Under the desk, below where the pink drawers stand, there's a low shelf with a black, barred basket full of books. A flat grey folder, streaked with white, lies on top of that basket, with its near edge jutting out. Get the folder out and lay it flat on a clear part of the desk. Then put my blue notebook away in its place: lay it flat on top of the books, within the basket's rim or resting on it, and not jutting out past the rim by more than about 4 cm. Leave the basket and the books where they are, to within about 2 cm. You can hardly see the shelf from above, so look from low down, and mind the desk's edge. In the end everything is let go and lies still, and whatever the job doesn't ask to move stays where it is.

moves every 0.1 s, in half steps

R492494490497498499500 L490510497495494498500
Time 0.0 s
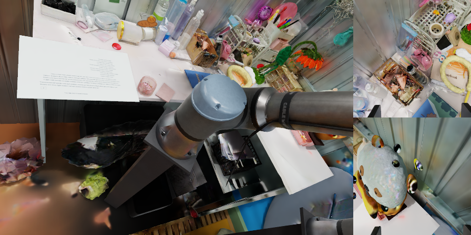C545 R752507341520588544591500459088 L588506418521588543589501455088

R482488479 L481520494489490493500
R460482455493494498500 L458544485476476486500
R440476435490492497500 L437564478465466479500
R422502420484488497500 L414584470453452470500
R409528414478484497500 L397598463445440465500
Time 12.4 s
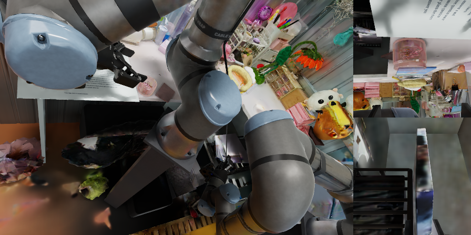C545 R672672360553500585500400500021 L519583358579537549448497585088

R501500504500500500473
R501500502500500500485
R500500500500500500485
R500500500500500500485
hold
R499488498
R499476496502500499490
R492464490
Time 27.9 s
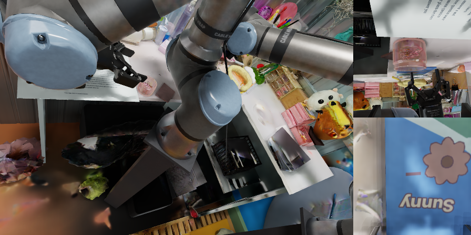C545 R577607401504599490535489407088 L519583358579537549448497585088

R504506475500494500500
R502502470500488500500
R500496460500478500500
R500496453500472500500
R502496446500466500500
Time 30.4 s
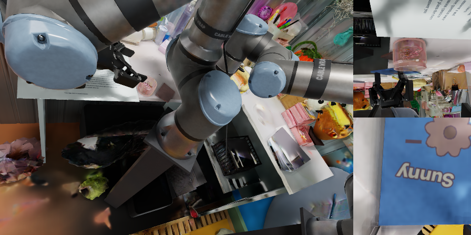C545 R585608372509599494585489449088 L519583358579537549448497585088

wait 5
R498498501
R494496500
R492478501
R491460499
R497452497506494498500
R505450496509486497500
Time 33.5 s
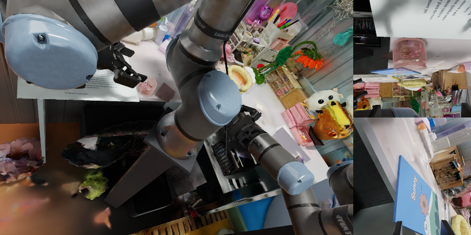C545 R603594358481538591522412542045 L519583358579537549448497585088

R498552458546456440500
R500548466538468452500
R502536476524480468500
R502524487516488479500
R502514493509494488500
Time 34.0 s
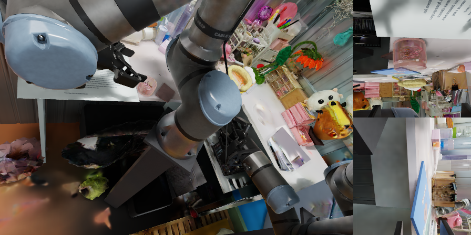C545 R603600354473527593495404526045 L519583358579537549448497585088

R501508497504498494500
R501504497
R500504500
hold
hold
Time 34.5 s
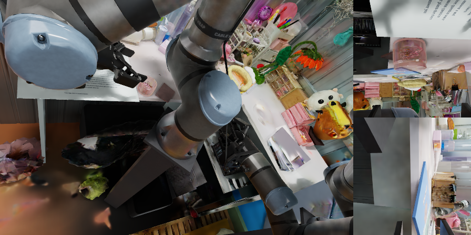C545 R603601353473526593493403525045 L519583358579537549448497585088

hold
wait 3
R498504511
R494508525
R489514546500500500491
R484520566500498500491
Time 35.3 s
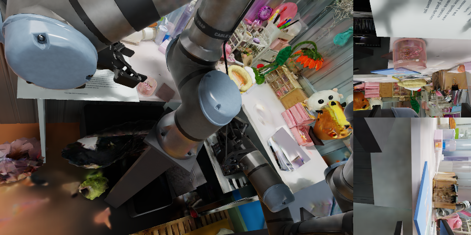C545 R602602356473526593493403525045 L519583358579537549448497585088

R483522575500498500487
R481522577500498500487
R483518570500500500491
R482516562501500502494
R489510545501500502467
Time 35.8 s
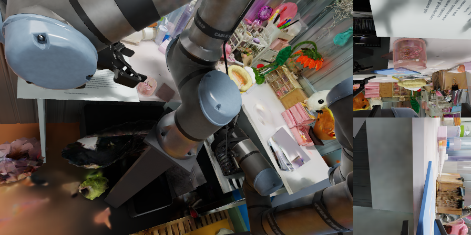C545 R600605367473526593493403525031 L519583358579537549448497585088

R491506529500500500468
R495504517500500500470
R498502507500500500470
R498500507500496500482
R497500510500494500488
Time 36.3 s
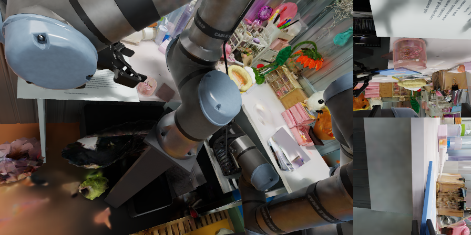C545 R599606370473526593493403525012 L519583358579537549448497585088

R494500513500490500488
R493500515500488500488
R493500511500490500490
R496502506500494500490
hold
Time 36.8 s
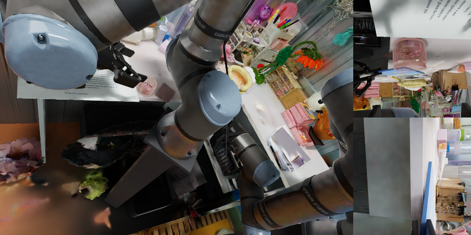C545 R598606371469526591492403525012 L519583358579537549448497585088

hold
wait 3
R498484501
R496466501
R495438504
R495414504
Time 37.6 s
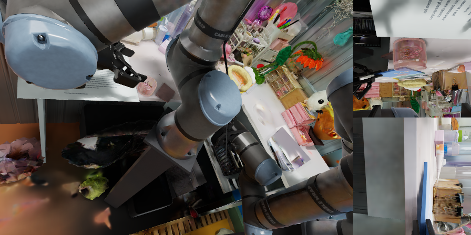C545 R598603372468526591492403525010 L519583358579537549448497585088

R502398495
R509388484500500500491
R519402470500500500492
R523418459500500500494
R521444465500500500494
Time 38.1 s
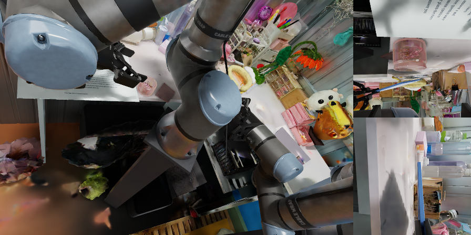C545 R599588369468526591492403525006 L519583358579537549448497585088

R514464474502500499494
R509480484
R504488492
R502494495
R501494497
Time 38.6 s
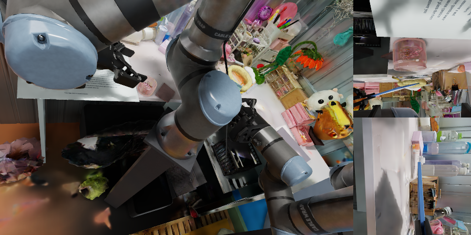C545 R601585367469526591491403524006 L519583358579537549448497585088

R499496498
hold
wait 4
R505498490498502501494
R509494478496506499494
R517488460493512498494
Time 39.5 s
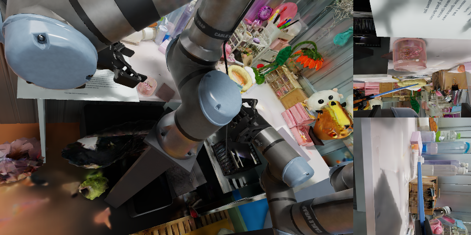C545 R601585366469526592492403525006 L519583358579537549448497585088

R522484445490518497494
R526482437490520497494
R527482435490520497494
R528484437493520498494
R529486438493520498494
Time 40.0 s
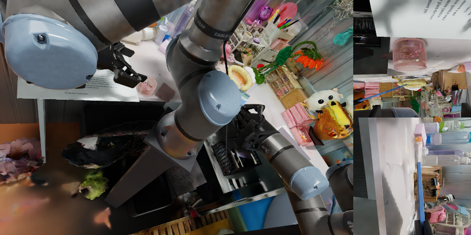C545 R604582357479532592493405531006 L519583358579537549448497585088

R526490444495518498494
R524492449496518499494
R524496449496518499494
R525498446496518499494
R524502444497520499494
